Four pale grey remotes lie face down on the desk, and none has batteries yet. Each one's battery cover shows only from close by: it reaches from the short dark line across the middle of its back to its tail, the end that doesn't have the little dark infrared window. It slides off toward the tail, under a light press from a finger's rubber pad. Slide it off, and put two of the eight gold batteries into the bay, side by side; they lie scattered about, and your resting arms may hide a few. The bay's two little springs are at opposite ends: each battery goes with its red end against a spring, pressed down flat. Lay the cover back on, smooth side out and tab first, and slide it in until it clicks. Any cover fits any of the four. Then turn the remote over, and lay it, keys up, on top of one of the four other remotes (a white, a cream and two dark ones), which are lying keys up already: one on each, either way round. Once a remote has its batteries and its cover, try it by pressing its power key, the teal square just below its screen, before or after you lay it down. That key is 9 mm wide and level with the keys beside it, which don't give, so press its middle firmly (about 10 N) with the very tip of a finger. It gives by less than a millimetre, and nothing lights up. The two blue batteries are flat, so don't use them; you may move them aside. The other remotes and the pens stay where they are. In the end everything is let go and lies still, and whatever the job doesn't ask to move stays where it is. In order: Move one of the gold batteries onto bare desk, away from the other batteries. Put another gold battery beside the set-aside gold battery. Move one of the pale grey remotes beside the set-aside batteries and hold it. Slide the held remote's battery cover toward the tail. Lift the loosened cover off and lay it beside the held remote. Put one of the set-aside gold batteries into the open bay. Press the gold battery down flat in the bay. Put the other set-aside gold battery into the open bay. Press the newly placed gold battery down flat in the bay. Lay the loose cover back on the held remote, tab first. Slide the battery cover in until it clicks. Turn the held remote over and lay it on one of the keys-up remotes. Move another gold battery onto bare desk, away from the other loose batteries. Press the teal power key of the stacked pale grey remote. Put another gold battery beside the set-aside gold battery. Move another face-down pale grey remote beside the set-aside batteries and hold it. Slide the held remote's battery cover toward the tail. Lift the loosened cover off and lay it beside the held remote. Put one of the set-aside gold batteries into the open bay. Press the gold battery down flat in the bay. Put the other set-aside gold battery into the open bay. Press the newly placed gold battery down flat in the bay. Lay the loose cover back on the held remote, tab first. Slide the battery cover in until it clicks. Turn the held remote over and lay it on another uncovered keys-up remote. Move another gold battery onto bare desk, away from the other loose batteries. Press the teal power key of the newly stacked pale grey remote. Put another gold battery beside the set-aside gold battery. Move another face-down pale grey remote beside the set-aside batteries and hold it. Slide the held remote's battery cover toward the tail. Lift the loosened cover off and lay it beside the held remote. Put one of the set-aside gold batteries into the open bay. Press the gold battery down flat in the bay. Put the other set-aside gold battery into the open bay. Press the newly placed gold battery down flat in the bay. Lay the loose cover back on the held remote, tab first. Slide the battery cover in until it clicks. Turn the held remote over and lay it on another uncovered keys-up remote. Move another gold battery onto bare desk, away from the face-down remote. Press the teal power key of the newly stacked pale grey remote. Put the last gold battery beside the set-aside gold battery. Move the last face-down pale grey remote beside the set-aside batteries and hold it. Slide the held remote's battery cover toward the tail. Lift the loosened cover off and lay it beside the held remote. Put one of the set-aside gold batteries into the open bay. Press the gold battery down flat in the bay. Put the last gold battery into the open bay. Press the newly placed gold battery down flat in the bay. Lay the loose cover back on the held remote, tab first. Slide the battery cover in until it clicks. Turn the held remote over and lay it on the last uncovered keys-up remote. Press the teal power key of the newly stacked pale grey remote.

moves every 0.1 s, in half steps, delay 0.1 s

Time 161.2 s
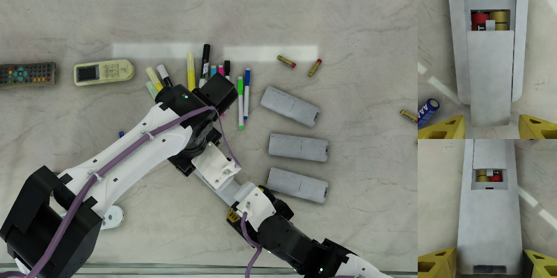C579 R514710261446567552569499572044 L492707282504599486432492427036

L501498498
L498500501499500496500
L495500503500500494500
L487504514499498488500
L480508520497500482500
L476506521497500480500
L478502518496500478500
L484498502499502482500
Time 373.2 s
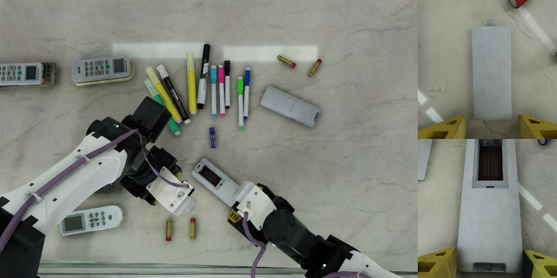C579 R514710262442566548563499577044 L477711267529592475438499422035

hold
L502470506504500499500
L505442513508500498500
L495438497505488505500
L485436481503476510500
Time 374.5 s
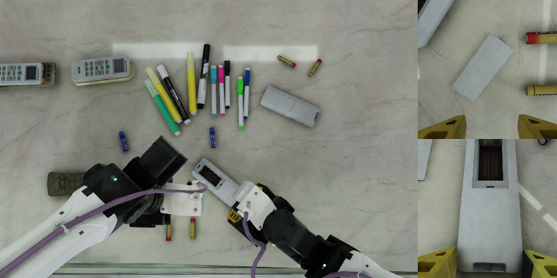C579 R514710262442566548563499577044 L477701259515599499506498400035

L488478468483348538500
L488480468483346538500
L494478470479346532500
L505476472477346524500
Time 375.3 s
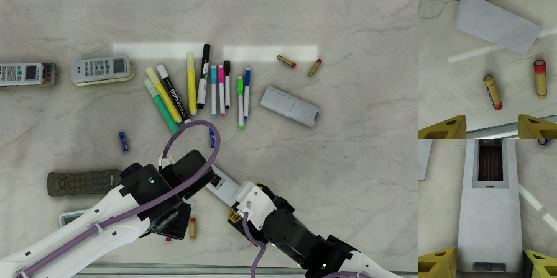C579 R514710262442566548563499577044 L478700250499599484598498479035

L501516496495460505500
L505512503500474500500
L505506505502484499500
L504502507502488499500
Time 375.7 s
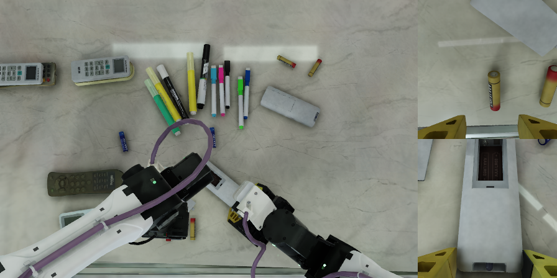C579 R514710262442566548563499577044 L478702248499598480600500496035

L502500508502490499500
L502500506501490502500
L502500506501490502500
L502500506501492502500
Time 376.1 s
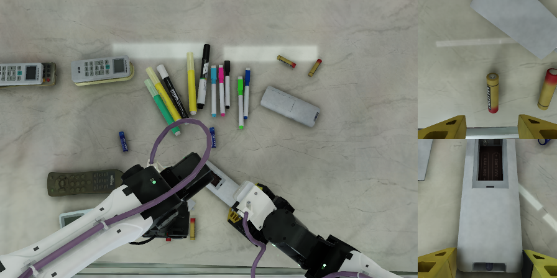C579 R514710262442566548563499577044 L478703248500598480600500498035

L502498506
L502496506
L503496503
L503496503
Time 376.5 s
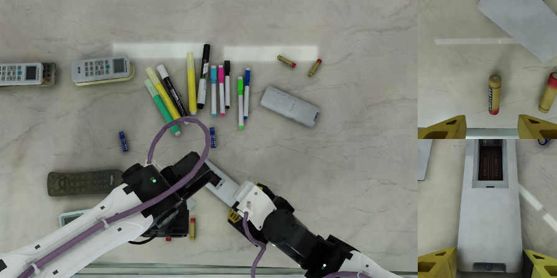C579 R514710262442566548563499577044 L478703248499598480600501501035

L503496503
L503496503
L503496503
L503496503
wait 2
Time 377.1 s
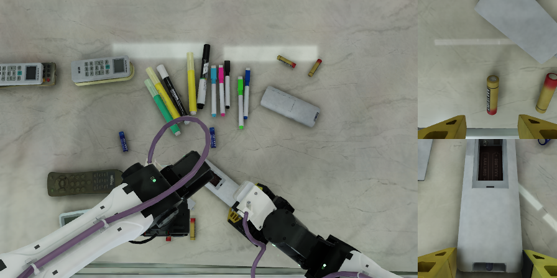C579 R514710262442566548563499577044 L478703249500598480600500501035

hold
hold
L500508500502502499491
L502514501502504499491
L504528501501504498495
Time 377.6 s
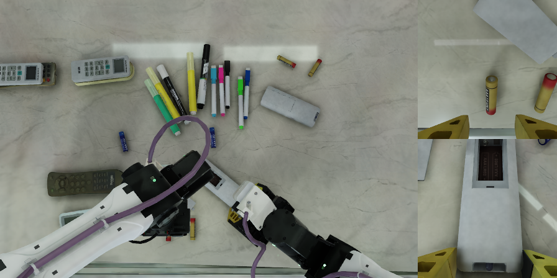C579 R514710262442566548563499577044 L478703249500598480600500501029

L504542501
L499548496
L491548490499504502500
L491538490
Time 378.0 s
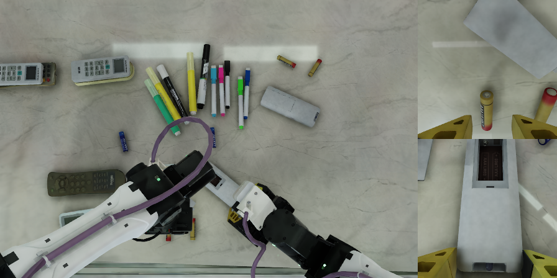C579 R514710262442566548563499577044 L479706250501598481600500501027

L494528493
L494520493
L494516491
L491516490
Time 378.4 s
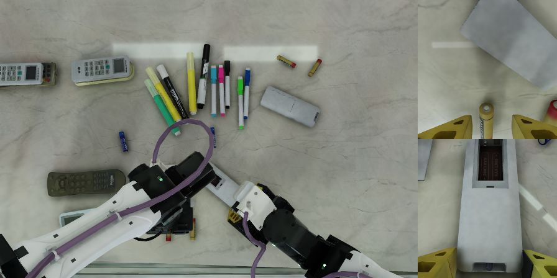C579 R514710262442566548563499577044 L479709250501598481600500501027

L491516488
L491512490
L497506495
hold
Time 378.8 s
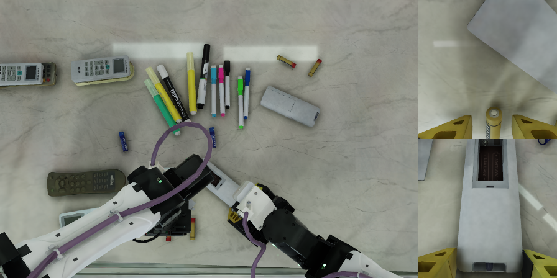C579 R514710262442566548563499577044 L478711249500598480600501501027

hold
hold
hold
L500500500500500500481
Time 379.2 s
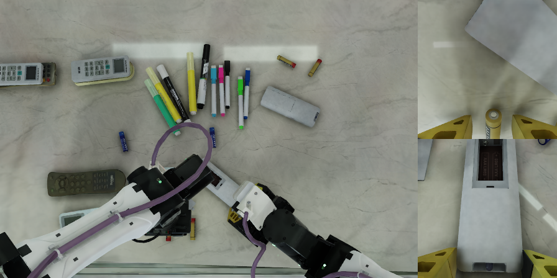C579 R514710262442566548563499577044 L478711249500598480600500501027

L500500500500500500481
L500498500500500500492
hold
hold
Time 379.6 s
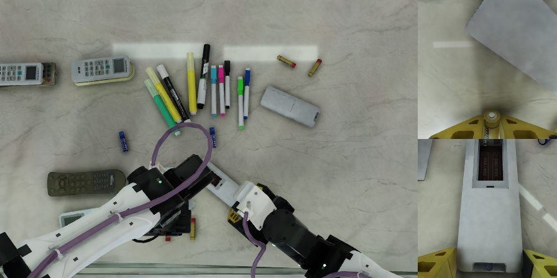C579 R514710262442566548563499577044 L478711249500598480600500500009

hold
L503472503501498498500
L508446508503498495500
L515426525510484497500
L523410540516470498500
L535418570525440508500
L538434591528412522500
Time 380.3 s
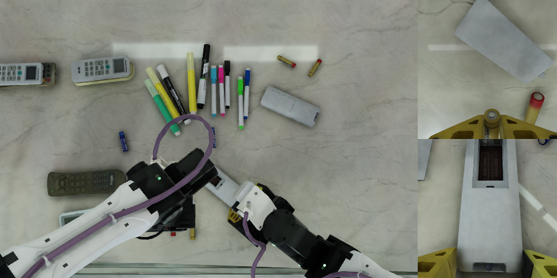C579 R514710262442566548563499577044 L482704253503599485600497506009

L546446606529392525500
L547460608528382528500
L537476587523394525500
L535482570520408520500
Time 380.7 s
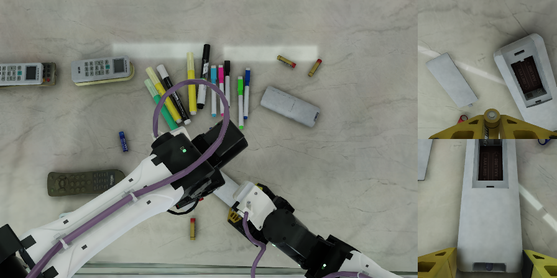C579 R514710262442566548563499577044 L493697270501600500587500550009

L525496547515434511500
L520504536514454505500
L497514513508470508500
L486522502504480509500
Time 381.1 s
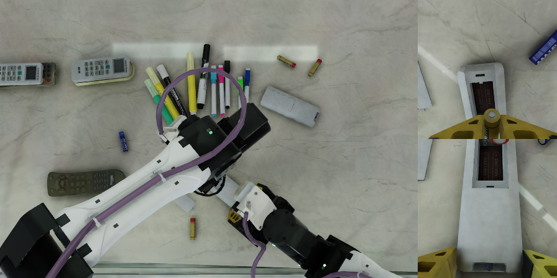C579 R514710262442567548563499577044 L498698277496600505568500573009

L488516501504488507500
L490512501504492507500
L497504505505492505500
L498502507505492505500
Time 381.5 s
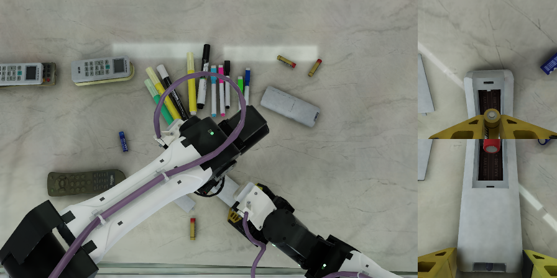C579 R514710262442567548563499577044 L496700276493600504565502576009

L498502507505494503500
L498502507505494503500
L500502506505496503500
L499502504
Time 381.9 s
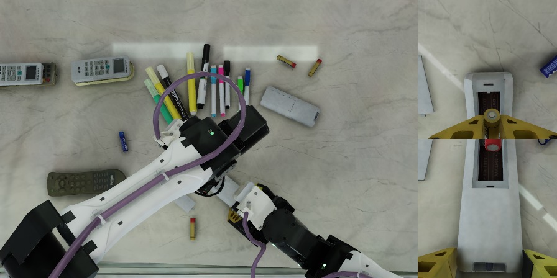C579 R514710262442567548563499577044 L496700277493600504564501577009

hold
hold
hold
hold
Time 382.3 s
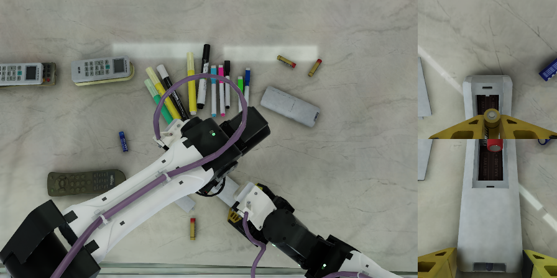C579 R514710262442567548563499577044 L496700277492599506563501578009

hold
L502502499
L504506499
L504514499
L506522498
L503528497
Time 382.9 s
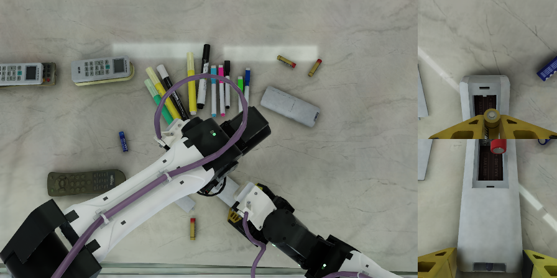C579 R514710262442567548563499577044 L497701278492599506563500577009

L501530496
L501526496
L501522498
L501518498
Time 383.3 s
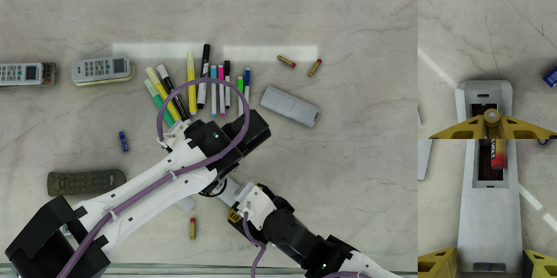C579 R514710262442567548563499577044 L497705278492599506563500577009

L499514498
L499512498
L499508498
L499506498
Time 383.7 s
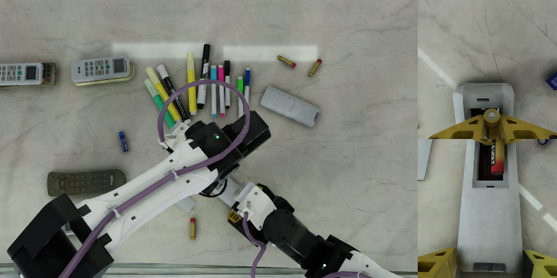C579 R514710262442567548563499577044 L497706277492599506563501577009

L499506498
L499504498
L499504498
hold
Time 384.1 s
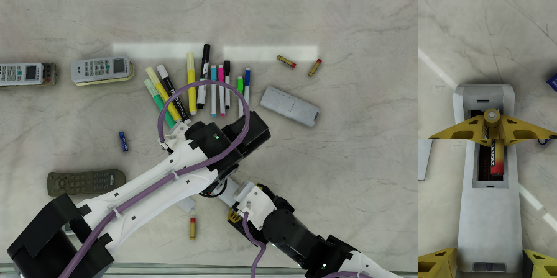C579 R514710262442567548563500577044 L497706277492599506563501577009

hold
L500502500498500501508
L502502499500500500508
L502500501500500500506
L505500503
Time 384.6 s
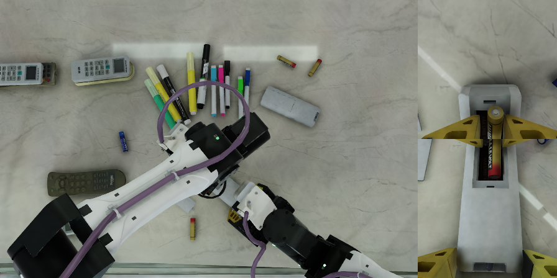C579 R514710262443567548564500577044 L496707277491599505563502577016

L503500503
L505500505
L506470507503498495500
L508438508504498493500
L508424508504500493500
L506414509504502493500
L489420497499520498500
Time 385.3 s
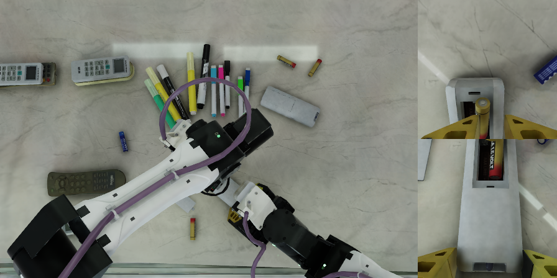C579 R514710262443567548564500577044 L499704279494599508563498577016

L477424490498536501500
L473442491496572501500
L471458493496600499500
L467468494494624500500
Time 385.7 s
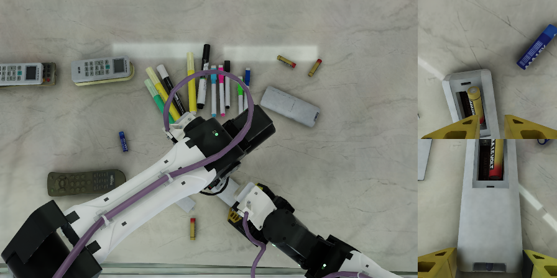C579 R514710262443567548564499577044 L499699279496599509576497564016

L468472496492638500500
L470466495487646497500
L465462486483652498500
L477468491483646498500
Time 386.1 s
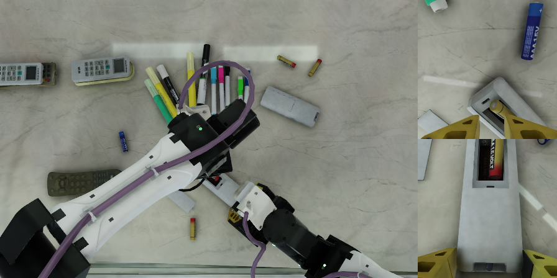C579 R514710262443567548564499577044 L494700280497600506600503509016

L486476495485638500500
L493494489487608499500
L496510486489582499500
L498516484489552499500
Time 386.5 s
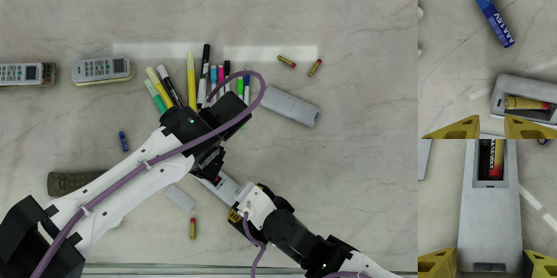C579 R514710262443567548564499577044 L493700281498600504588503452016

L500518484491532498500
L500510485491520496500
L501500487493512496500
L501496489493510496500
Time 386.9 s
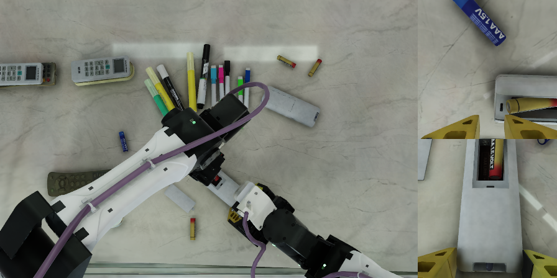C579 R514710262443567548564499577044 L492703280497600502580504440016

L501496487493508496500
L501496487493508496500
L501496487493506496500
L499496488493504496500
